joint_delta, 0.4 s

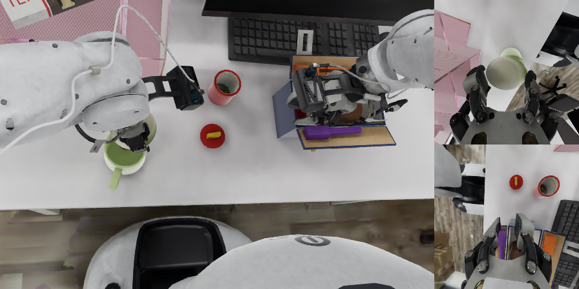R joints -130 100 79 -101 -10 -38 -48, 356 -140 184, -19 50 -84, 98 12 -15, 29. L joints -24 -39 34 -119 6 -8 -54, 331 165 164, 5 -17 -98, -96 -28 0, 77. Camera 151 189 851, 20 -24 -95, -4 -97 24

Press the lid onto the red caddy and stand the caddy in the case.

R490548583488617547627506 L498565534465553479512458
